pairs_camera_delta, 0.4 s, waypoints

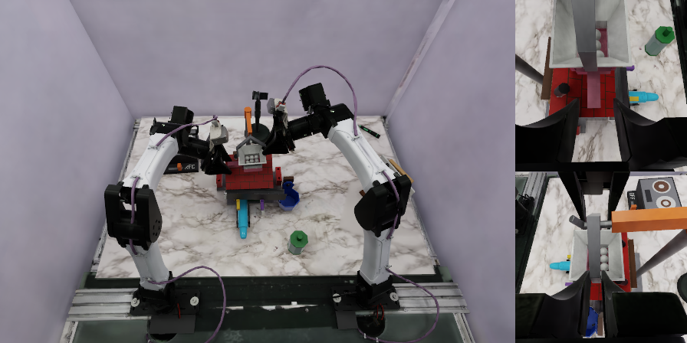R 24 -71 859, -93 27 24, -8 -80 60, 12. L -92 -22 905, 89 22 39, 7 79 -61, 42. Camera 954, 2 -56 -83

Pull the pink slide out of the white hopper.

R: position x=+0 y=+0 z=+0 rotation rx=-0.1 ry=-0.1 rz=+0.0 grip=-12 | L: position x=+10 y=-1 z=+3 rotation rx=+0.7 ry=-1.2 rz=-0.6 grip=+1
